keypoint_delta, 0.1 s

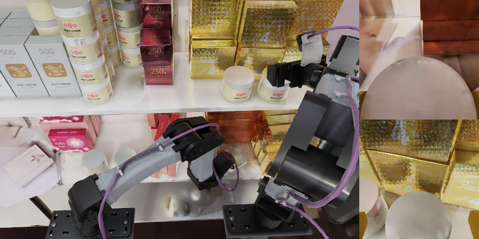R 300 440 594, -25 37 89, 96 -2 28, 92. L 107 891 603, -1 48 88, 100 1 1, 92. Camera 567, 0 75 67, 100 0 0

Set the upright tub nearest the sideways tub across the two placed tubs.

R502506499499501500509506497 L498510500504502500495502500
